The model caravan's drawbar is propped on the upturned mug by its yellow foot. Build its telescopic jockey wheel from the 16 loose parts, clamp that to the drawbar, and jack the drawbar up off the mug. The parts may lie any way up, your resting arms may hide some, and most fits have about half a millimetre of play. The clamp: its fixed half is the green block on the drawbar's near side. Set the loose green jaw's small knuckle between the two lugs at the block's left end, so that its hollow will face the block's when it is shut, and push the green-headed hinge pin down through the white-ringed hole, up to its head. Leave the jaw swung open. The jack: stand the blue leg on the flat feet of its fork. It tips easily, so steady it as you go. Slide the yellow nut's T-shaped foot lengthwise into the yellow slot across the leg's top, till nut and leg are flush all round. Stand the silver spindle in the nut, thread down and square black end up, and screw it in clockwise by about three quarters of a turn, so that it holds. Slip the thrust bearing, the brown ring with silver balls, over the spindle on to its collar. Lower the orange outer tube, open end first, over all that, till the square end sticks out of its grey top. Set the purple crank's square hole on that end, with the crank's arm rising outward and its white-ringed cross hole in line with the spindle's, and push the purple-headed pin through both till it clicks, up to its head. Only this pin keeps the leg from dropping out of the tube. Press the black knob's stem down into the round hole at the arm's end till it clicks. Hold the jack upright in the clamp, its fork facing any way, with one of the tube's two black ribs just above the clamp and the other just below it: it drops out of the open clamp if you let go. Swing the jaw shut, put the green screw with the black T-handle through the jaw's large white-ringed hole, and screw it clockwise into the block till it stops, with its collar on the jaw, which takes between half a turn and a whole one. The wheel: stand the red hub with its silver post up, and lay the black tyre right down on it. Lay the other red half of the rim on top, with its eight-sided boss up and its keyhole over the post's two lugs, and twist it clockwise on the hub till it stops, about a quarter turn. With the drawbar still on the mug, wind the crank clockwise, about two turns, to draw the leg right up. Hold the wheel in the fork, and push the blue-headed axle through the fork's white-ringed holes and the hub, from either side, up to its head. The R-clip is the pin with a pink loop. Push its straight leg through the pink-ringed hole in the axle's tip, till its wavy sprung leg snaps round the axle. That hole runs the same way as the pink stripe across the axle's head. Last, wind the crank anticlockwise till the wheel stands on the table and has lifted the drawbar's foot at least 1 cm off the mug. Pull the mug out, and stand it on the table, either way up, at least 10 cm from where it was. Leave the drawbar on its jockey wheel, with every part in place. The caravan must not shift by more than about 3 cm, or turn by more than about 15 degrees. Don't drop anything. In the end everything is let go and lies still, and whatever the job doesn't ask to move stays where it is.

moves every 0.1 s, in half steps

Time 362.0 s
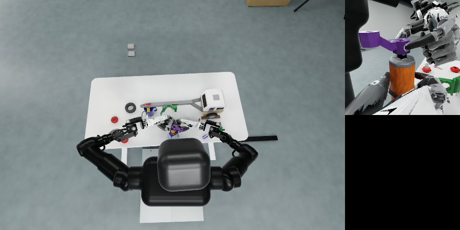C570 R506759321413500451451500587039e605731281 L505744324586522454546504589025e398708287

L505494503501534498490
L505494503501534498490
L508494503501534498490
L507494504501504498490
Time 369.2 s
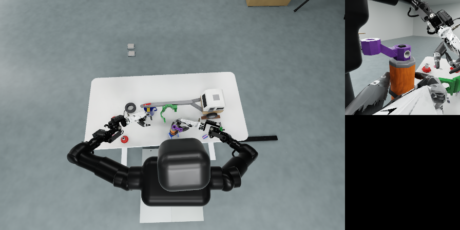C570 R506759321413500451451500587039e605731281 L467769340576560476527505596032e391702277

L464528512504494512500
L452536517505492518500
L441544522505490522500
L464526512503494514500
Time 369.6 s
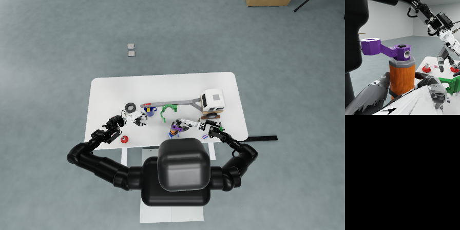C570 R506759321413500451451500587039e605731281 L457776343570569482522504598032e391702276

L466526516504494512500
L456536524505492518500
L448544529505490522500
L473526516504494512500
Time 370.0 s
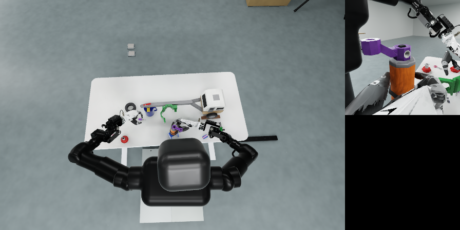C570 R506759321413500451451500587039e605731281 L448783348562578488516502599032e392703277

L482522517504494512500
L479528522505494515500
L479528522505496515500
L484522518504496512500
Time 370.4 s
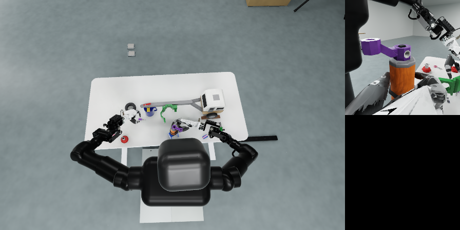C570 R506759321413500451451500587039e605731281 L444788352554584493512501599032e393705279

L491516513502496508500
L496516510
L498516506
L498516503501500503500
